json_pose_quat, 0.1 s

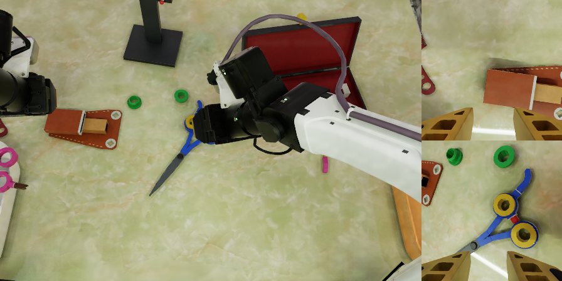R 319 -21 86, 30 49 -82, 34 -86 -39, 29. L 354 293 118, 40 2 -92, 6 -100 0, 32. Camera 2 3 707, 42 -4 -91, -2 -100 4
{"right": {"position": [0.319, -0.021, 0.086], "rotation": [0.233, -0.945, -0.130, -0.192], "gripper": 0.029}, "left": {"position": [0.354, 0.293, 0.118], "rotation": [0.007, -0.979, -0.030, -0.202], "gripper": 0.032}}

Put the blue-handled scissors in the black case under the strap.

{"right": {"position": [0.323, -0.012, 0.085], "rotation": [0.135, -0.965, 0.034, -0.224], "gripper": 0.035}, "left": {"position": [0.357, 0.297, 0.140], "rotation": [-0.001, -0.976, -0.037, -0.216]}}
